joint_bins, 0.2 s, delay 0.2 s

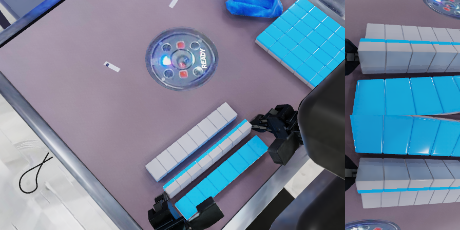R joints 7 -58 69 -122 24 43 -7, 221 -179 36, 59 28 -76, 79 -3 61, 0. L joints -6 56 -80 -122 -21 46 4, 238 145 37, 56 -33 -76, -80 3 -60, 0. Camera 138 199 972, 25 -23 -94, -67 -74 0

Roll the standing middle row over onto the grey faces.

116 127 122 125 110 132 162 0 115 127 133 126 145 132 95 0
